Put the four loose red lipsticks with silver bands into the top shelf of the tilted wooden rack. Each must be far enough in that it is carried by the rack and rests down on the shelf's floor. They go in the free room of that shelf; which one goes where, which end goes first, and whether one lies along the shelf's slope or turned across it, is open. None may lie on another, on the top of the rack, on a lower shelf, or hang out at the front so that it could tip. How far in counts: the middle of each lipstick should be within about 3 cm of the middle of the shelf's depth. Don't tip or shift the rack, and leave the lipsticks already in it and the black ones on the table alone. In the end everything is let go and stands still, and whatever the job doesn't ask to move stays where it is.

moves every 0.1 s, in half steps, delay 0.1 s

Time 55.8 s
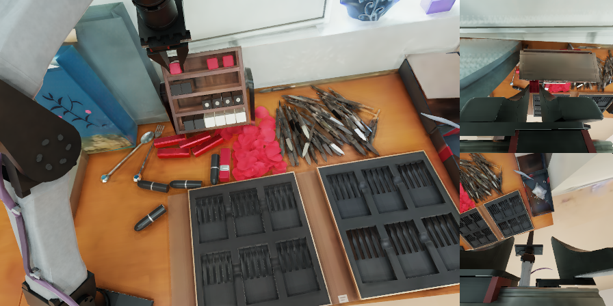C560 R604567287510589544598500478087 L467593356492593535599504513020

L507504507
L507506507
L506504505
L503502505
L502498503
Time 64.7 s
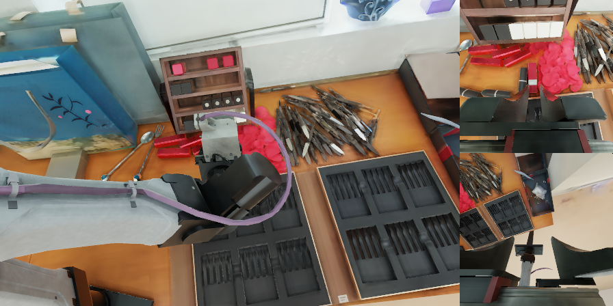C560 R604567287510589544598500478087 L488632320497551586600499504024

L494518495496500505500
L494514495496502505500
L497510495
L497508495498502504484
L497508495497500502484
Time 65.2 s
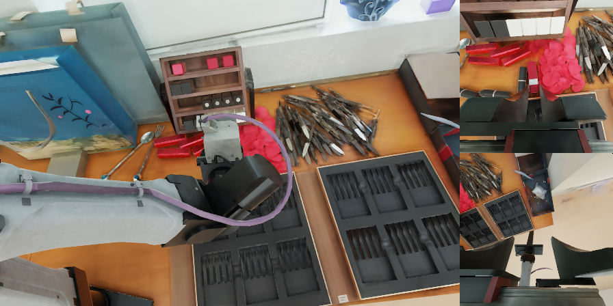C560 R604567287510589544598500478087 L487633319497552585600500504021

L497506495497500502488
L497506495498502501488
L498506497498502501488
L497506495
L497506495
L497506495
L497506495
L498506497
L498506497
L497506495
L498506497
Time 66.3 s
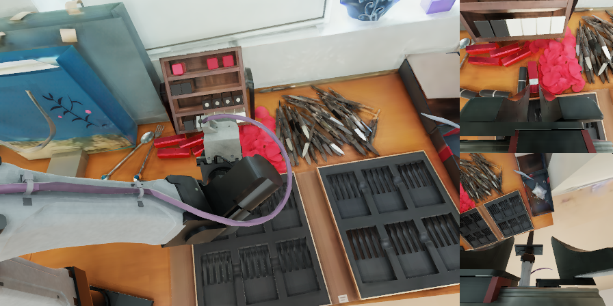C560 R604567287510589544598500478087 L487633319497552586600500504021

L498504497
L498506497
L498504497
L498504497
L498504497
L495490496
L494476495500500497490
L495446493501502492490
L499418496502502486490
L522380514480498482490
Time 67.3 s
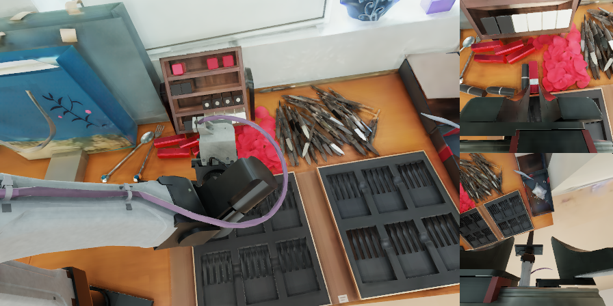C560 R604567287510589544598500478087 L484632316497556583600503501020

L542352532460494482490
L567322558450488474490
L576314566448486471490
L551332569454488476490
L529344570461492479490
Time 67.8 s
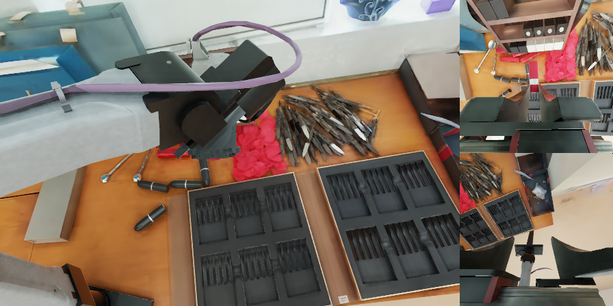C560 R604567287510589544598500478087 L485604322487584552599511507020

L495352569472496481490
L474358574483498483490
L472398586497500482490
L483438597512500482490
L490474580514502488490
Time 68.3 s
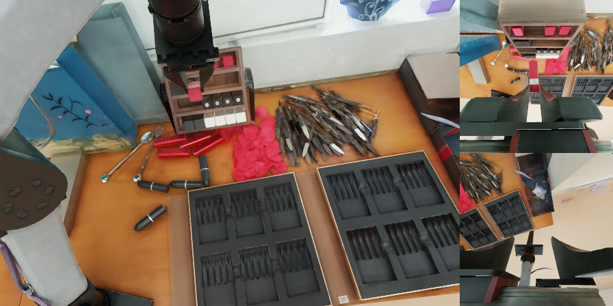C560 R604567287510589544598500478087 L479582337492593536599505511020

L491490557513500494490
L493488539511500495490
L495482531512498496490
L494482523510498498490
L499482523512498496490
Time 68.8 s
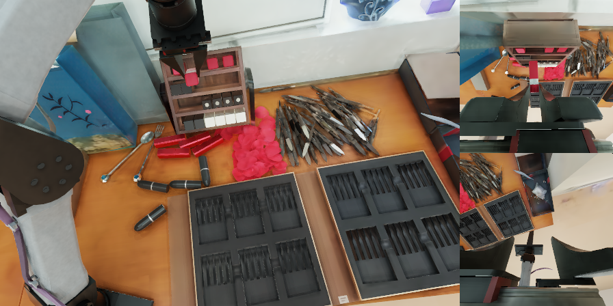C560 R604567287510589544598500478087 L477584342493593535599504510020

L499478520512498496490
L499478520512496496490
L498478518512496496490
L498478518512496496490
L498478518512496496490
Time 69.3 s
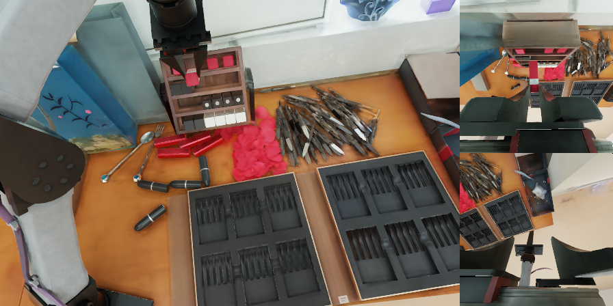C560 R604567287510589544598500478087 L477584343494593536599503510020

L498480514510498498490
L497488510507498500490
L496492505
L495494503
L497496502
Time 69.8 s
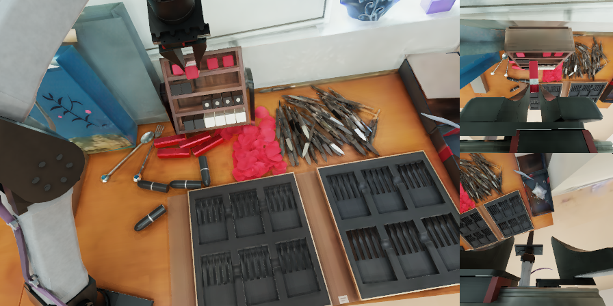C560 R604567287510589544598500478087 L477582344495592539599501511020

hold
hold
hold
hold
L502500506499504496490
L503502515500508493490
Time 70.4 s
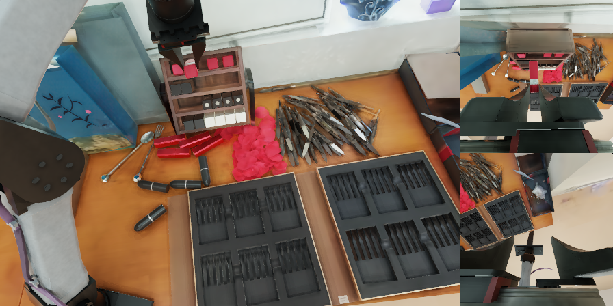C560 R604567287510589544598500478087 L477582345494592540599501511020

L501504519500508493490
L502508513497506495490
L506512508497506495490
L509514509497504495490
L508518504493504497490
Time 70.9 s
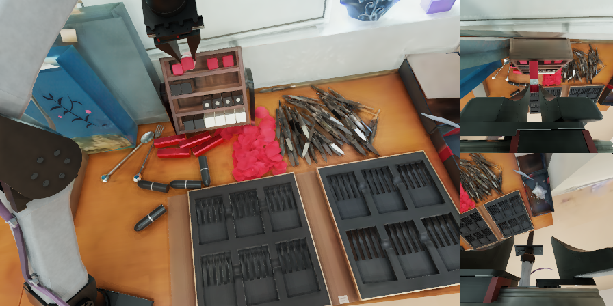C560 R604567287510589544598500478087 L476581350497590544599498511020

L506520498492504499490
L508520497492506499490
L509518496492506499490
L509518496492504499490
L509518496492504499490
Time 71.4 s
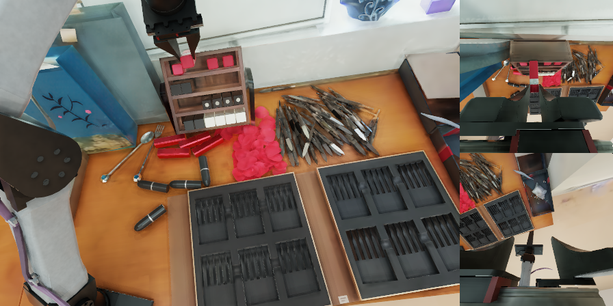C560 R604567287510589544598500478087 L476582350497590543599499510020

L509516496493504497490
L505510497
L502506496
L500504497
hold
